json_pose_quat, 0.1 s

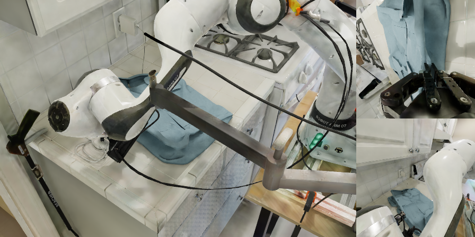R 499 343 113, 3 -72 -69, 24 67 -70, 9. Camera -23 908 864, 39 -61 -69, -84 -54 0
{"arm": {"position": [0.499, 0.343, 0.113], "rotation": [0.063, 0.107, 0.913, -0.390], "gripper": 0.009}}

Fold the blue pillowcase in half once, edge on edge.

{"arm": {"position": [0.498, 0.359, 0.082], "rotation": [0.038, 0.104, 0.921, -0.374], "gripper": 0.000}}
